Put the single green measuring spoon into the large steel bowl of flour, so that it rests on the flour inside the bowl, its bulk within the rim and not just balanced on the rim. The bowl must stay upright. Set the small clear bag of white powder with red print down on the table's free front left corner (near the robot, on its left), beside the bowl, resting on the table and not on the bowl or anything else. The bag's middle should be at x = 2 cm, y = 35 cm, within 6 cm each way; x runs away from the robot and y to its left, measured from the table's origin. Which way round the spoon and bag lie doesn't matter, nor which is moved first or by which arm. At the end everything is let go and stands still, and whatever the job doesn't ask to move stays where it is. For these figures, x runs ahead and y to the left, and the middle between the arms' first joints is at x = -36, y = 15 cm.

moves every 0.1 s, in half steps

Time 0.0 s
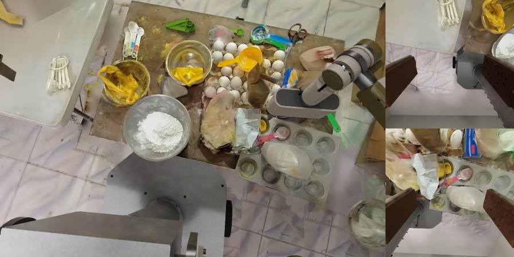C579 R564696294498600500599502490084 L370659316499600497600501492084

R497500508502496500500
R495506531506490501500 L500496502
R487510557512478503500 L500496502
R479510582516468505500
R471510599520460502500
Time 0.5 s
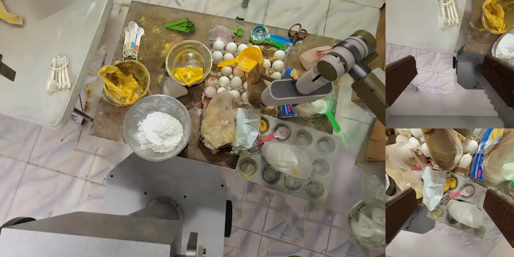C579 R559697308495599509599504512084 L370659316499600497600501492084

R466512610524456500500
R460510614526452498500
R460508612526452496500
R460506606526454496500
R463506598526458494500
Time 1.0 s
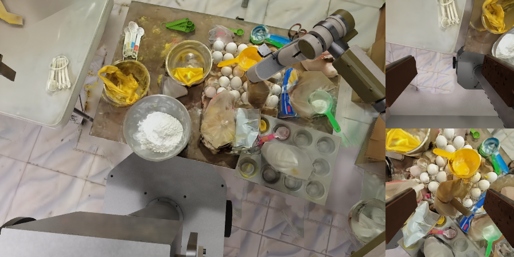C579 R547698337489595530583493555084 L370659316499600497600501492084

R471504579521466492500
R477504558516474495500
R489504535510486497500
R499502514
R504502504
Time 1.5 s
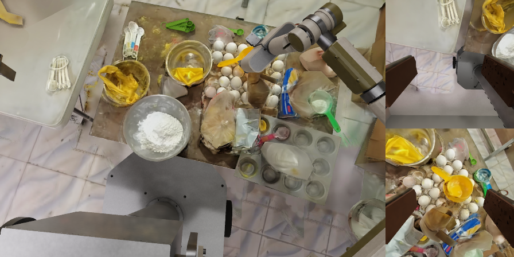C579 R542698348486592537573484567084 L370659316499600497600501492084

R506504503
R506504503
R506502503
R506502503
R506502501
R504502500
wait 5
R497504508500498500500
R487514531500492502500
R475530559502486502500
R465546580504480504500
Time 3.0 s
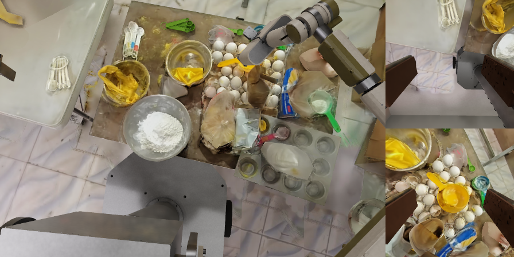C579 R540703358482591538567483572084 L370659316499600497600501492084

R456560592506476503500
R455570599510478501500
R455576599512478499500
R460580592512478499500
R465578580512480497500
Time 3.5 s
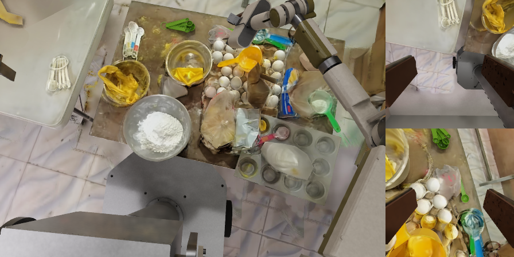C579 R530720384474586543550474582084 L370659316499600497600501492084

R473570561510486495500
R478554544508490497500
R486532525506494497500
R495514507
R496504500
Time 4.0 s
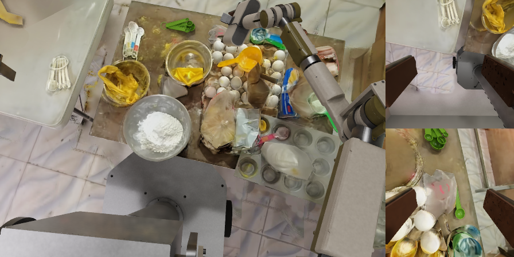C579 R526730392473584546544468584084 L370659316499600497600501492084

hold
hold
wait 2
R502512502500500500471
R503522506498500500471
R501528506498502500491
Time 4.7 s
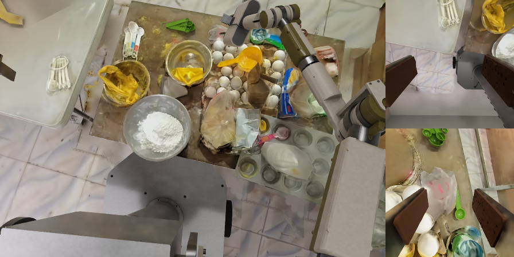C579 R527733393473585546544468584055 L370659316499600497600501492084

R499528506
R499528506
R497526508498502498500
R495526509
R491524511
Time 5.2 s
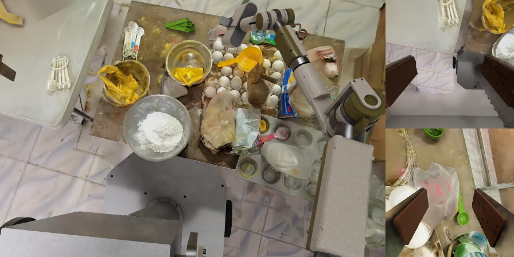C579 R526740395475585546545469584055 L370659316499600497600501492084

R493526511
R491526511
R491524511
R491524511
R491524511
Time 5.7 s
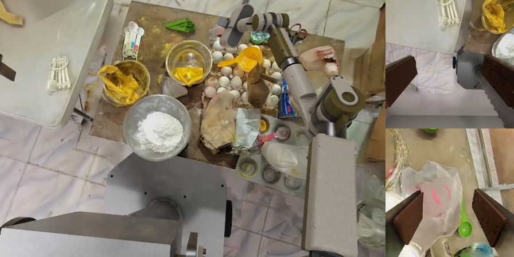C579 R525746398475585546545469584055 L370659316499600497600501492084

R491522511
R491520509
R493516507
R493514507
R495514507
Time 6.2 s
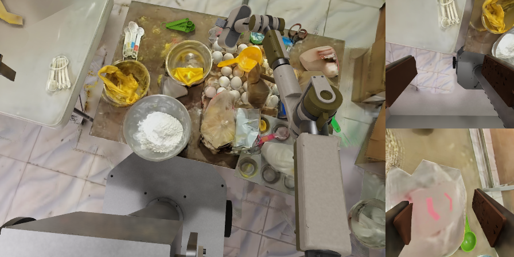C579 R523750401474585546545469584055 L370659316499600497600501492084

R494510505
R494506503
R496504502500502500460
R498502500500502500460
R500500500500500500463
